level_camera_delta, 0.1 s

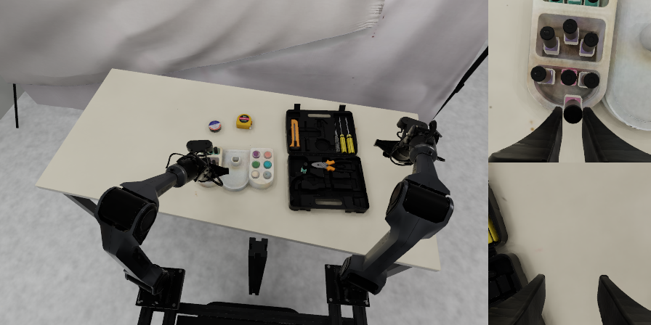R 491 825 513, 18 93 33, 89 0 -46, 40. L -143 866 472, 1 93 38, 100 -1 2, 14. Camera 962, -1 86 51, 100 2 0

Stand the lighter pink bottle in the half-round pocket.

R500500500500500500501 L503504504499500500486
